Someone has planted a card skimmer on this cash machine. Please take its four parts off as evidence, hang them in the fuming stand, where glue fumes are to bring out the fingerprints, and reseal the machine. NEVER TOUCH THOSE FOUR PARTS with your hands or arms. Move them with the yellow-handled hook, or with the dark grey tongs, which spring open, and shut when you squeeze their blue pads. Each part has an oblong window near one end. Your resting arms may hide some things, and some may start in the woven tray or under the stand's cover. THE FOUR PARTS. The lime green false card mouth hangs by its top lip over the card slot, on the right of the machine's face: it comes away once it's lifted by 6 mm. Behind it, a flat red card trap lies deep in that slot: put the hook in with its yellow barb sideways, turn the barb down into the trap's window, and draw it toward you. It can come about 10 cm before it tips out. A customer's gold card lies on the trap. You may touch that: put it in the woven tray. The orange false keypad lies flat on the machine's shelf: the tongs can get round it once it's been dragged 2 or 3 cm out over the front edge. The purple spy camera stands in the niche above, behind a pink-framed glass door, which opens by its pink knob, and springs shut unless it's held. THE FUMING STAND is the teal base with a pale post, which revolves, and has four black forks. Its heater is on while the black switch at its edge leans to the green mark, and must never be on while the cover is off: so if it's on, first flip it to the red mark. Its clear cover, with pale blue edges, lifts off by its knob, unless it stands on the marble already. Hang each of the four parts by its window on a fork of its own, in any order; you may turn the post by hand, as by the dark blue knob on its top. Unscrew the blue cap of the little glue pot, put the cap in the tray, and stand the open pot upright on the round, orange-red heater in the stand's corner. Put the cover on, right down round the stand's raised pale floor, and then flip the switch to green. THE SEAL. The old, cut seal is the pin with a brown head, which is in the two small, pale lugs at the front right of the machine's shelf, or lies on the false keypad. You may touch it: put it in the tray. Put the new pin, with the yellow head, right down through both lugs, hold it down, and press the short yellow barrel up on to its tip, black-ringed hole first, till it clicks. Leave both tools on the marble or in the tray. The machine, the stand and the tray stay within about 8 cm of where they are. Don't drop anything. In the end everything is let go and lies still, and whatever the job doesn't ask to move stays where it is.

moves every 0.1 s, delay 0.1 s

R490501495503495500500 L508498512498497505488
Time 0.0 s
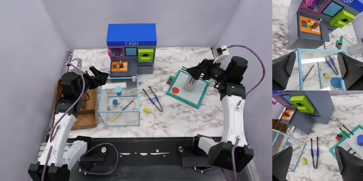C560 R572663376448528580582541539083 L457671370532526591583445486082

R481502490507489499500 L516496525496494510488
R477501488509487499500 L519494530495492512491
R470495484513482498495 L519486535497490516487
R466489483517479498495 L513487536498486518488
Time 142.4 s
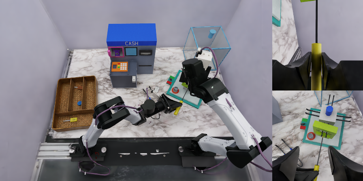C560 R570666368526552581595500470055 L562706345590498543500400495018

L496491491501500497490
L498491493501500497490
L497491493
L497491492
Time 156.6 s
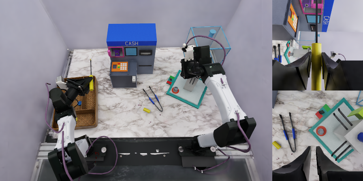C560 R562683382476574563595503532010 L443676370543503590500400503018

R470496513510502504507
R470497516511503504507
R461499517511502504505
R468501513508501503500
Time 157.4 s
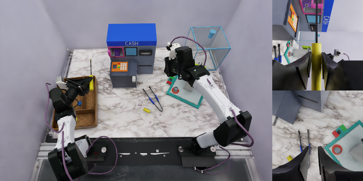C560 R540680388467561572592504539016 L443676370543503590500400503018

R467502515509502504507
R468501516509503504507
R460500517511502505506
R467500513509501504500
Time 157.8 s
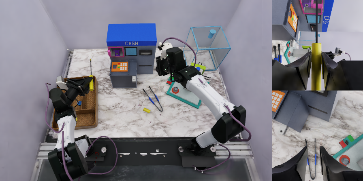C560 R529680391463556574591504542022 L443676370543503590500400503018

R466496515510501505500
R467492517511502506500
R458490519512502507500
R465490514510501506500
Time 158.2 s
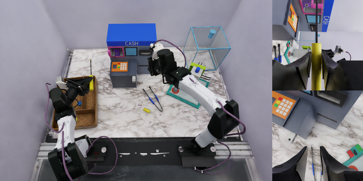C560 R519682394459551576589503545023 L443676370543503590500400503018

R464484515512501507507
R465479517513502508507
R457476520515502509505
R464480515513501508500
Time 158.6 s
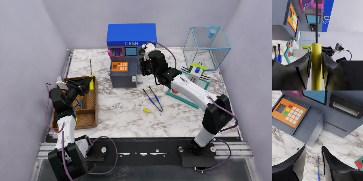C560 R508683397456545577587502548029 L443676370543503590500400503018

R464484514512501507500
R465483515512501507500
R458479518514501508500
R465481513512501507500
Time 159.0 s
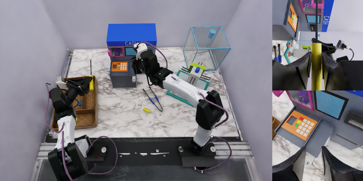C560 R497682400452538579586503551030 L443676370543503590500400503018

R465483512512500507507
R465482513513501507507
R461478516514500508506
R466481512513501507500
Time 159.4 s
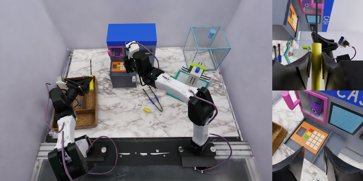C560 R485681404448530580584502554036 L443676370543503590500400503018

R470484508511500506500
R476483508510501506500
R478480509510502506500
R480482508509502506500
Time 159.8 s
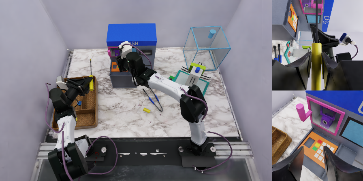C560 R476681406445524580582501557037 L443676370543503590500400503018

R483485505508502505500
R485487503507502505500
R487487503507502504500
R488487504506502504500
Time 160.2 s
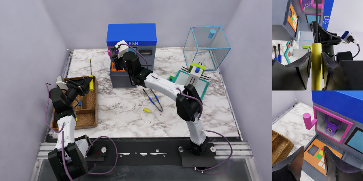C560 R471680408444519580582500557037 L443676370543503590500400503018

R488487504506502504500
R489487503506502505500
R491489502505502504500
R494490500505502504500
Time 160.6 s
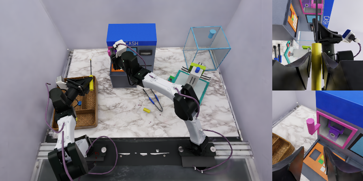C560 R469679409443517580582499558037 L443676370543503590500400503018

R496489500504502504500
R497489500504503504500
R497490500504502503500
R497490500504503503500
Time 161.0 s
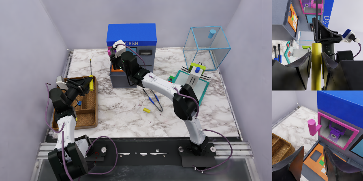C560 R468679409443516581582499558037 L443676370543503590500400503018

R497491500503502503500
R498494500502502502500
R500497501
R501499502
